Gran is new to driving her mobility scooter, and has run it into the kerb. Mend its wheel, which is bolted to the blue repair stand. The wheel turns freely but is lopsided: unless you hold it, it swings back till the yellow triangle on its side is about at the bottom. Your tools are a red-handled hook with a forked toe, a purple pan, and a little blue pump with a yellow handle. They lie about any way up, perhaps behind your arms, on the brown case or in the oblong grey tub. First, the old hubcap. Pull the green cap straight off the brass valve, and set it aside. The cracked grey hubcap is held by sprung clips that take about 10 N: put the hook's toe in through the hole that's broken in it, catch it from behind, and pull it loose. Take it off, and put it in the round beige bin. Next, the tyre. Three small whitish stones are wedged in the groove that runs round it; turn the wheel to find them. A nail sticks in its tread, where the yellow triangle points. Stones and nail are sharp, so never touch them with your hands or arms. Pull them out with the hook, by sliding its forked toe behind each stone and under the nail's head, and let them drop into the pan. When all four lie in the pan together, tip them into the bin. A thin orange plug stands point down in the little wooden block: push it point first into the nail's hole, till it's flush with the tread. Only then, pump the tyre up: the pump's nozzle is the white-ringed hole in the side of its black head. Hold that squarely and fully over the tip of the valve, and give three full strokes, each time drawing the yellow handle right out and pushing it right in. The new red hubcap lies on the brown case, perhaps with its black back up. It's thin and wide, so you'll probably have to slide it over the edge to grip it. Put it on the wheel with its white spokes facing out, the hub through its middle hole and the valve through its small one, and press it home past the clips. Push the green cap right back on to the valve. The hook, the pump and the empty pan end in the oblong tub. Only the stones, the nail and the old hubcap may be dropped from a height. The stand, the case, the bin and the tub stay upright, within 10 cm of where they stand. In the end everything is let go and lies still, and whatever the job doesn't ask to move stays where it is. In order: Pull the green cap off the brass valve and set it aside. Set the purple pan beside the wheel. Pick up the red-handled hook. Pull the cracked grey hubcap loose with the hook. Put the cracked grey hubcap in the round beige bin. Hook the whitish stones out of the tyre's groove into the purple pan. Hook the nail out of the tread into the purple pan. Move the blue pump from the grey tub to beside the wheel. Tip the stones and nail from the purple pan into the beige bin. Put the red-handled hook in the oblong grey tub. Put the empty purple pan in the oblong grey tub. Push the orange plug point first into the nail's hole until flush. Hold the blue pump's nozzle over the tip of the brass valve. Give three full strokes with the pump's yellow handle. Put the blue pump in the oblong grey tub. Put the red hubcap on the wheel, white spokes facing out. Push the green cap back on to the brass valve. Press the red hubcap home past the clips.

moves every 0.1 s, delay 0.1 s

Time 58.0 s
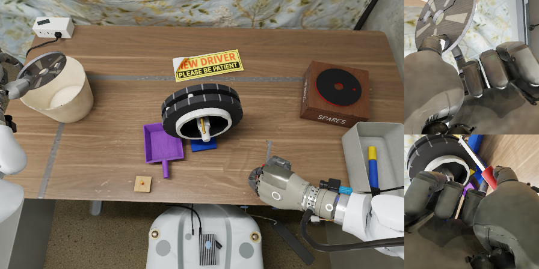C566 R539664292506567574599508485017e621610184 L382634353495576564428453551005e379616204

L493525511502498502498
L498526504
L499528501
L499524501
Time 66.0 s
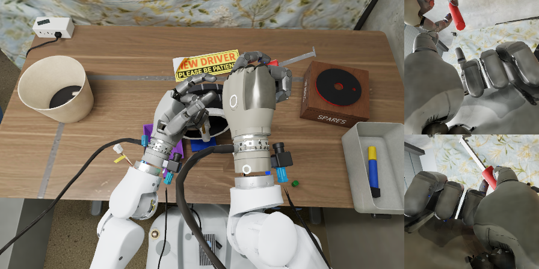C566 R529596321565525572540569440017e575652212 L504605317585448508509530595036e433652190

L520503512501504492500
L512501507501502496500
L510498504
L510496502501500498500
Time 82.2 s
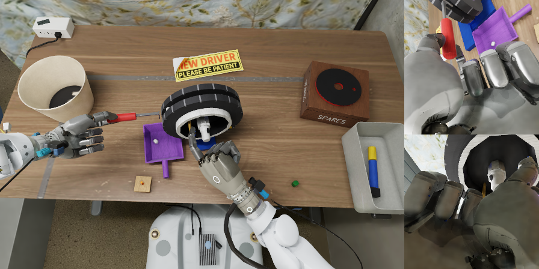C566 R505662316504518598571569485092e597642200 L440651324594512532483598513017e376610207

R496505500
R496505500
R497506500
R497508499
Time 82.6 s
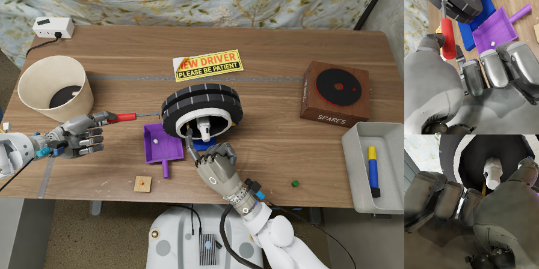C566 R502664316504518598571569485092e595644200 L440651324594512532483598513017e376610207

R498507499
R499504499
R500502500
hold
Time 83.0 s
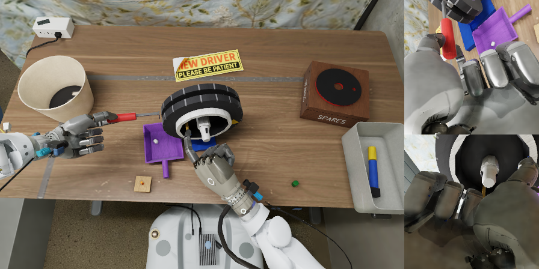C566 R502666315504518598571569485092e594644200 L440651324594512532483598513017e376610207

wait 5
L502495500499501502490
L503491501499501504490
L503489502500500506490
L504488502500500506490
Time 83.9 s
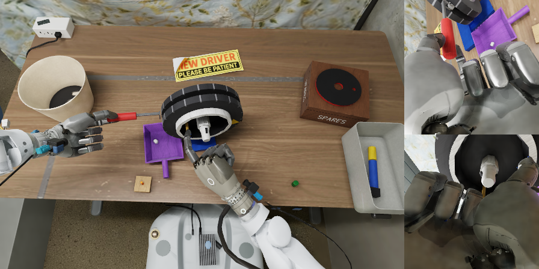C566 R502666315504518598571569485092e594644200 L441649324594516531479597511017e375607209

L504488502500500505490
L503488502500500506490
L504494502500500504490
L505498502
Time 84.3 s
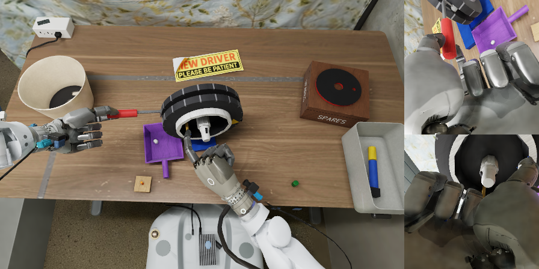C566 R502666315504518598571569485092e594644200 L442645325592522531473596511017e374603212

L506501501
L506501501
L504500501
hold
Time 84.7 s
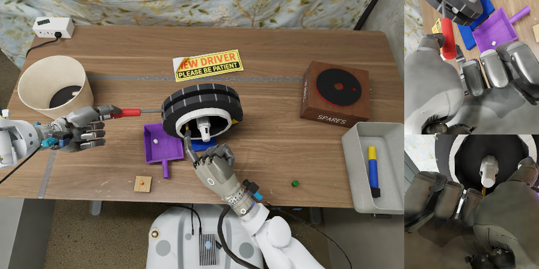C566 R502666315504518598571569485092e594644200 L444645325592523531473596511017e374602213

hold
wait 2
L505502501
L511504502500500499490
L510508501
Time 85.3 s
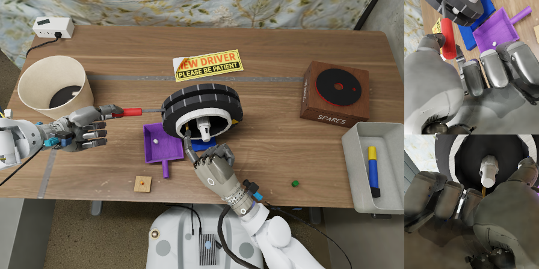C566 R502666315504518598571569485092e594644200 L446646326592523531473596511017e374602214

L506510501
L503511500
L500512499
L496507498
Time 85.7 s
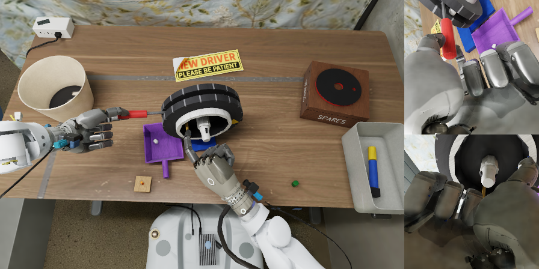C566 R502666315504518598571569485092e594644200 L447650326592522531473596511017e374604214

L493503497
L490499499
L489500499
L485499500
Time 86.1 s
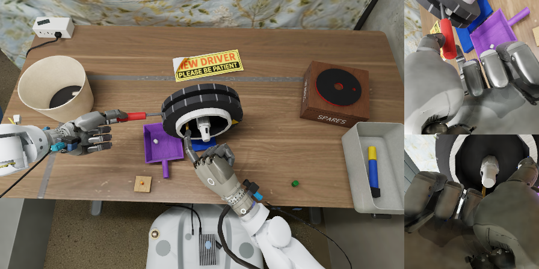C566 R502666315504518598571569485092e594644200 L446650325593522530474596511017e374604213

L487499499
L489499499
L495492499
L499485500
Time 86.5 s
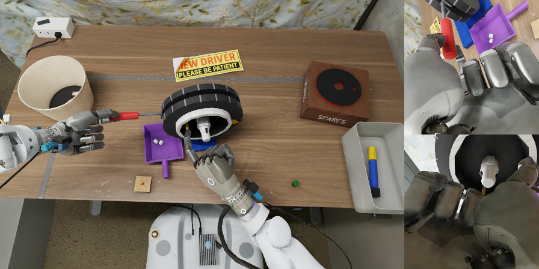C566 R502666315504518598571569485092e594644200 L442649325593522531474596510017e374603211

L499489501
L499496501
hold
hold
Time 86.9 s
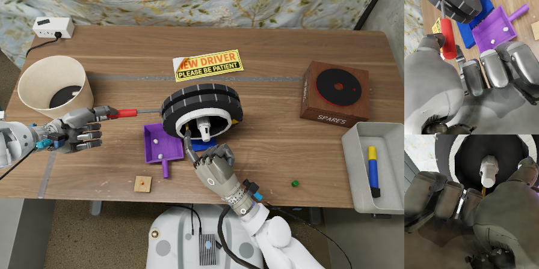C566 R502666315504518598571569485092e594644200 L442646325592522531474596511017e374602212

hold
hold
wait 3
R507492500 L495505495500501496490
R514483501 L491509490501501494490
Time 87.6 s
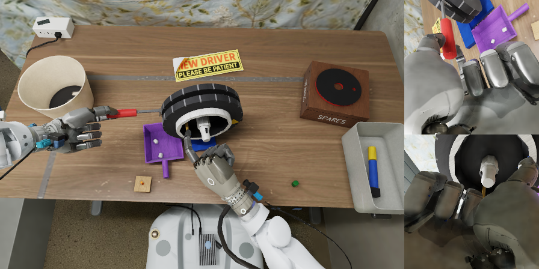C566 R502666315504518598571569484092e595644200 L441646325593521530474596511017e374603211

R521479503 L487513488500500493490
R523479503 L488512487500501492490
R525486503 L492508492499500495490
R526490503 L497503497
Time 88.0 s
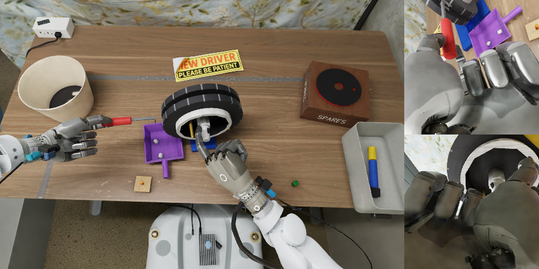C566 R512661317504520598571568483092e602638200 L437650320595513529483598512017e376609205

R522489503
R518485502
R500480500 Le497493499
R485479498 Le497493499
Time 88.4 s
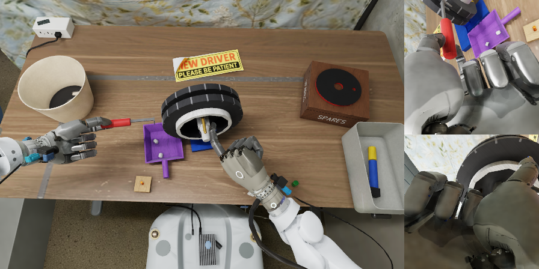C566 R519659318505520598571568483092e607635200 L437650320595512529483598512017e376610204

R475485496
R472491496
R473499496
R475504497
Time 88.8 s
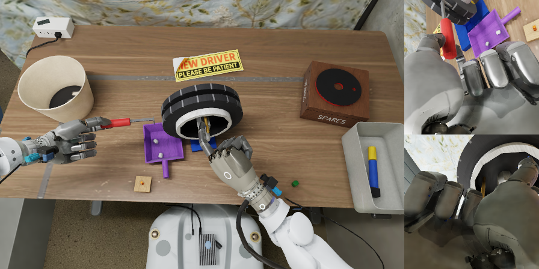C566 R509657316505519598572568484092e603638200 L437650320595513529483598512017e375608204

R485511499
R494514500
R499506500
R498498500
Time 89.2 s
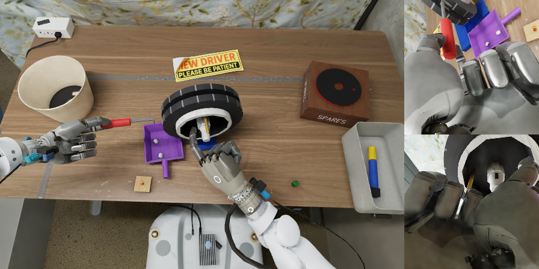C566 R506663316505519598572568483092e599641200 L437650320595512529483598512017e375608204

R507488502
R516484503
R523485504
R524489503
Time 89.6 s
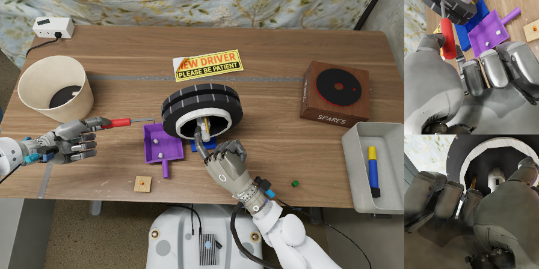C566 R511661317505520598571568483092e602639200 L437650320595512529483598512017e375608204

R524496503
R525498504
R524502505
R522505505
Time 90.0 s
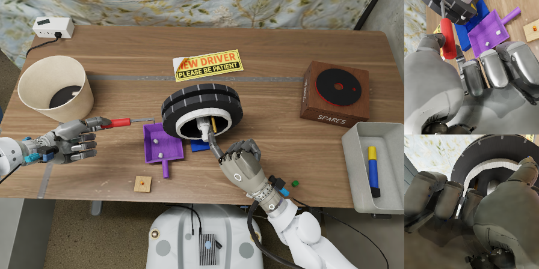C566 R520664317503520598572568484092e606635200 L437650320595512529483598512017e375608204

R515501504
R512502504
R510503504
R509503505
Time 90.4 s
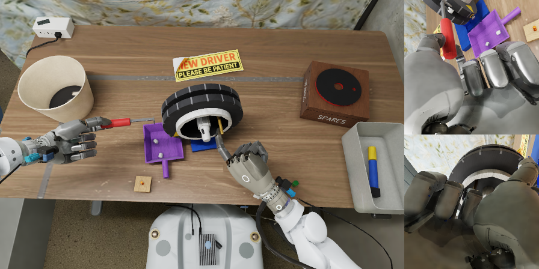C566 R525668318504520598572568483092e606635200 L437650320595512529483598512017e375608204

R504502503 L503501500
R501502501 L505501501
R500502501 L507502501
R499499501 L505500501
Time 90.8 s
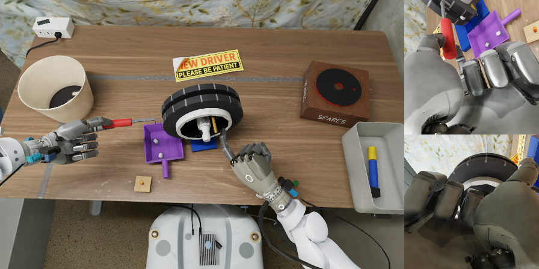C566 R526672318504519598572568483092e605636200 L438651320595512530484598512017e375608204

R499496501 L506500501
R499494500 L507500501
R499493500 L507501501
R498494500 L504500501
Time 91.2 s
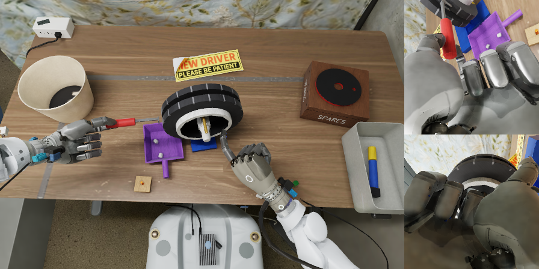C566 R526672319505519598571568483092e604637200 L440651320595512529484598512017e375608205

R498494500 L502500501
R498495500
R499496500
R499498500
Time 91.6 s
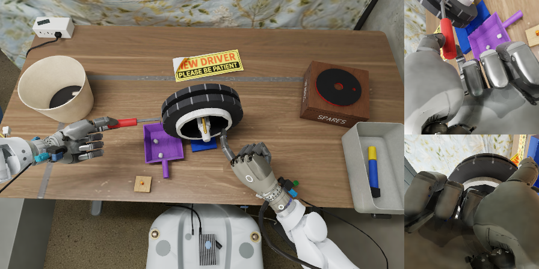C566 R526671319504518598571569484092e604637200 L441652321595512529484598512017e375608205

hold
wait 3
R501499487 L498499502
R502499473 L496499505501499501490
R492497473 L496500509
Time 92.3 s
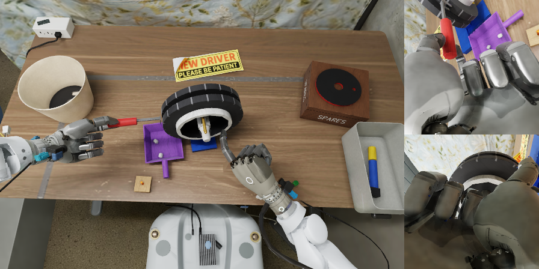C566 R526669314504517598571569485092e605636198 L440651322595513530483598513017e375608206

R481494480 L498500511
R472488488 L500500508
R469487493 L501499504
R469486495
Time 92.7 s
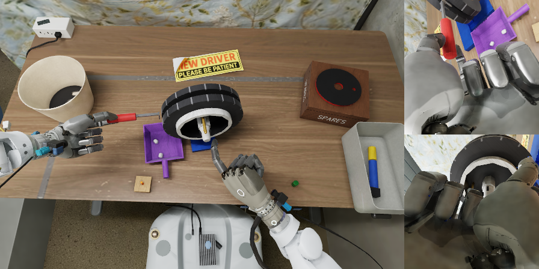C566 R517666308504518598572568485092e604636195 L440651324594513530482598513017e375608208

R469486496
R477490509 Le502506501
R485494521 Le503506501
R498494525
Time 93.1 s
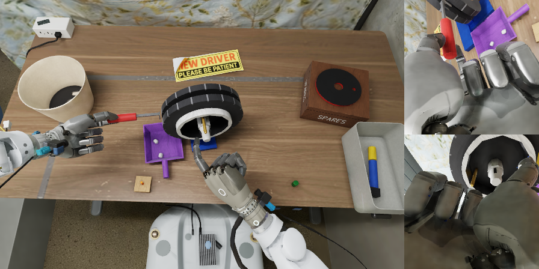C566 R508662310504518598571569485092e601639195 L440651324594513530482598513017e375608208

R506494522
R516494514
R521495508
R517497503
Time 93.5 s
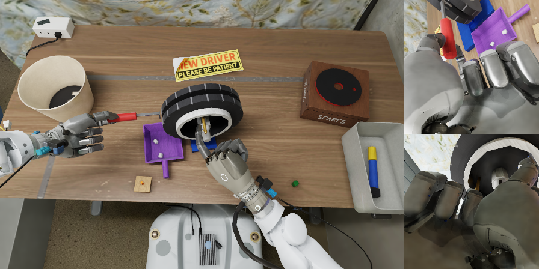C566 R511660317504518598571569485092e602639200 L440651324594513530483598513017e376609208

R516499503
R514501502
R513503502
R512504502
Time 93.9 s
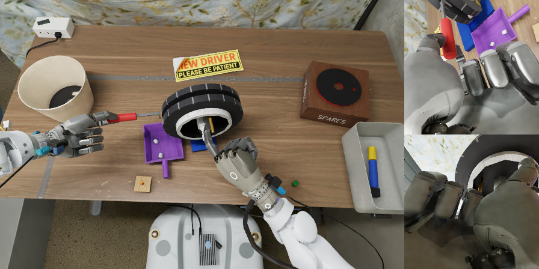C566 R516659317503518598571569485092e604637200 L440651324594513530483598513017e376609208

R508503501
R507504501
R508505502
R510506502
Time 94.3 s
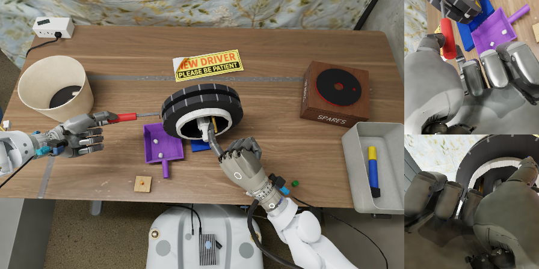C566 R518660318503517598571569485092e605636200 L440651324594513530483598513017e376609208

R510506502
R507504502
R505503501
R504502501
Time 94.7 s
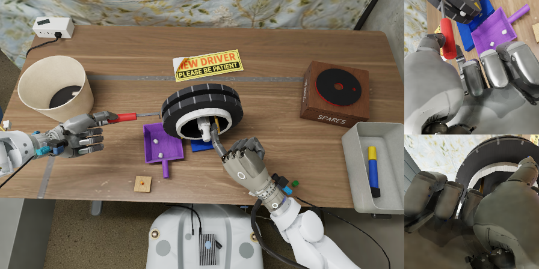C566 R519661318504517598571569485092e606635200 L440651324594513530483598513017e376609208

R503502501
R503502501
R503502501
R503502501
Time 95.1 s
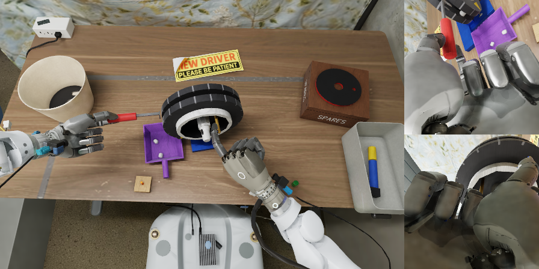C566 R520661318504518598571569485092e606635200 L440651324594513530483598513017e376609208

R502502501
R501501501
hold
hold
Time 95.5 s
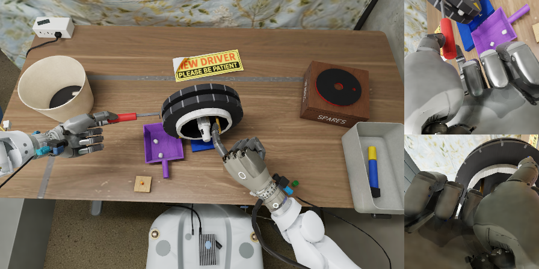C566 R520661318504518598571569485092e606635200 L440651324594513530483598513017e376609208

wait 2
R503502501 L500500500499500500490
R505503501500499500500
R505503501
R505503501
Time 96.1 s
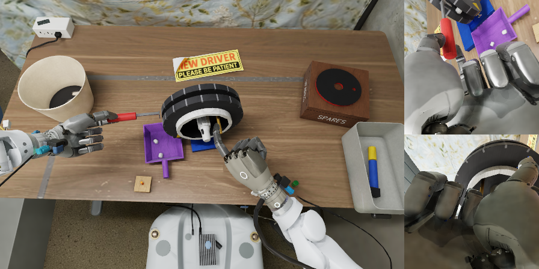C566 R522662318503518598571569485092e606635200 L440651325594513530483598512017e376609209

R505503501
R504502500
R502501500
hold
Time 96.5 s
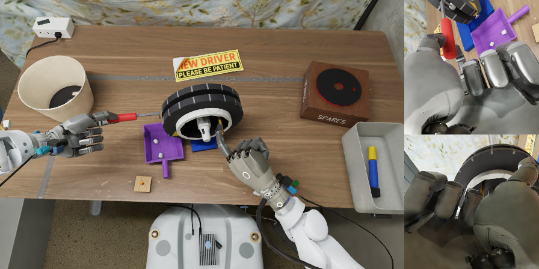C566 R523663319503518598571569485092e606635200 L440651324594513530483598512017e376609209

hold
hold
L502497500498500502490
L504494501498500503490
L505494503
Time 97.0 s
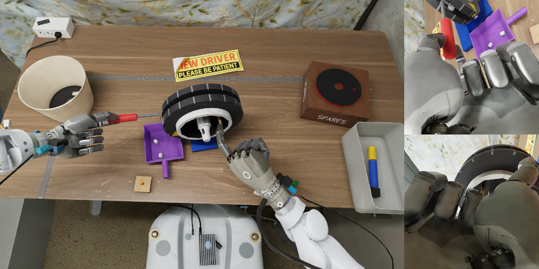C566 R523663319503518598571569485092e606635200 L441650324594516530480598510017e375608210

L506498502
L506500501
L506500501
L504499501
